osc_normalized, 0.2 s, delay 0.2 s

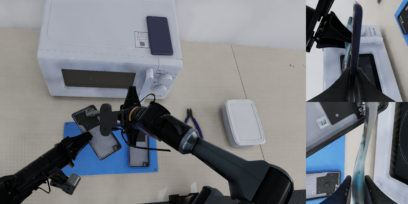R 270 -86 187, 41 19 -89, 91 1 41, 14. L 198 18 197, 62 -76 -18, -9 16 -98, 6. Camera -5 -10 867, 41 -22 -88, -8 -98 21

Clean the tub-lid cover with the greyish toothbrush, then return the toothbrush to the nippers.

[-0.060, 0.052, 0.019, 0.014, -0.014, 0.053, 1.00, -0.001, 0.003, -0.004, 0.000, 0.000, 0.000, 1.00]
